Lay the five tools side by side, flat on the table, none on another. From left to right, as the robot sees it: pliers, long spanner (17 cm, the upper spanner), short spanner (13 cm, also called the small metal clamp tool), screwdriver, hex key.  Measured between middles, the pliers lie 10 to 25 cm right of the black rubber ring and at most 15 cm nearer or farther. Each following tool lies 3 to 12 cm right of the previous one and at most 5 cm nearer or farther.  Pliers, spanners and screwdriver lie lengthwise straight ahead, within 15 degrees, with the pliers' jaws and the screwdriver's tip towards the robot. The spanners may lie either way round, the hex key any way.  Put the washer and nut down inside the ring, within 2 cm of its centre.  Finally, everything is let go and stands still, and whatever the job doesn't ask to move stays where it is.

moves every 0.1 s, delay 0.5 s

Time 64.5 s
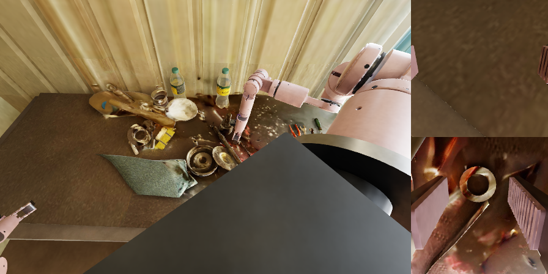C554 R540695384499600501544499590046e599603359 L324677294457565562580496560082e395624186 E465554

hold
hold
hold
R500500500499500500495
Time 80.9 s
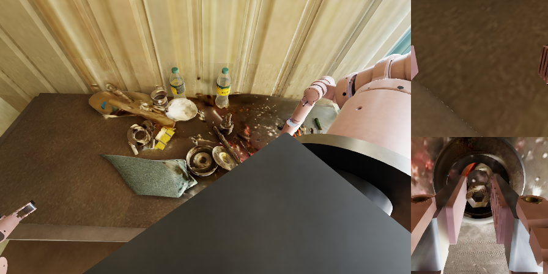C554 R591692373500600501578499562018e639587334 L325676295457565562580496560082e395624186 E465554

hold
hold
hold
R500500500500500500514
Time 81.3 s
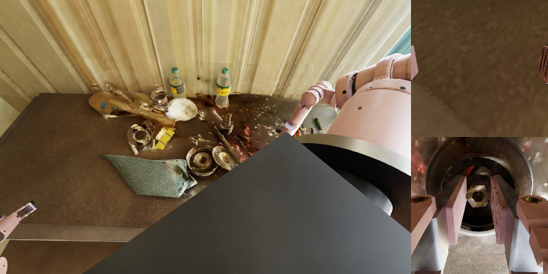C554 R591696373500600501578499562018e638589334 L325676295457565562580496560082e395624186 E465554

R500500500500500500506
hold
hold
hold
hold
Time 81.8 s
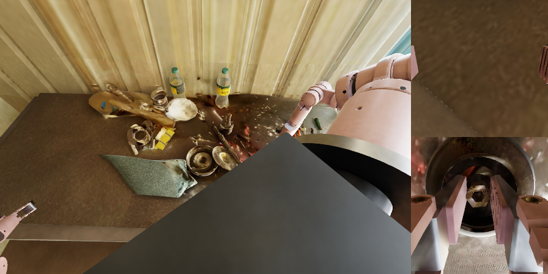C554 R591696373500600501578499562023e637589334 L325676295457565562580496560082e395624186 E465554

hold
R500488500
R500476500
R503469502
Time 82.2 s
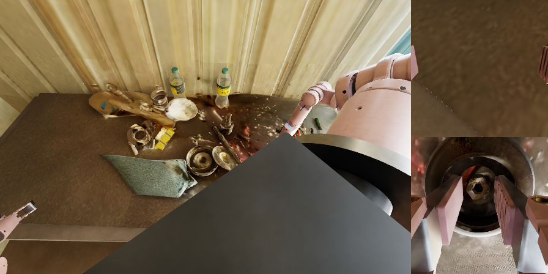C554 R591696373500600501578500562024e638588334 L325676295457565562580496560082e395624186 E465554

R505466503500501499500
R519462509500508499500
R531458516500514500500e509497482
R538457519500517500500e505504479
R538458520501519501500
R540459520501519500500
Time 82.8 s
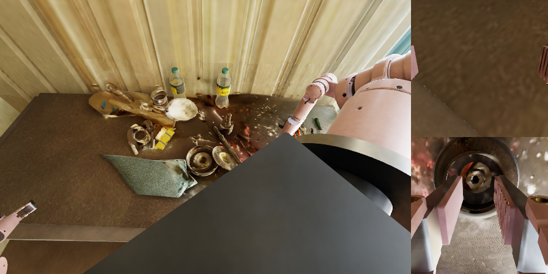C554 R592684374500600501579499561024e641585333 L325676295457565562580496560082e395624186 E465554

R540463521497518499500e508465513
R523476512500510500500
R523476511500510499500
R517479506501508500500
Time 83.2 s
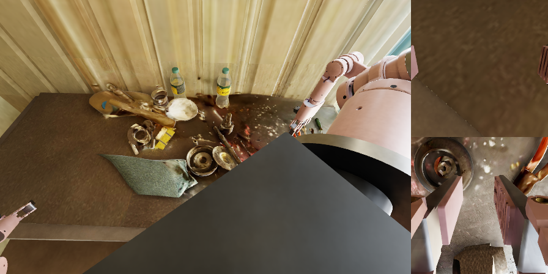C554 R606666381501600501591499542024e644580330 L325676295457565562580496560082e395623186 E465554

R522476512499509500500e504462506 L500503500
R516480507500507500500 L501506500
R513482506502505499500 L501506500
R515482506501507500500 L501508500
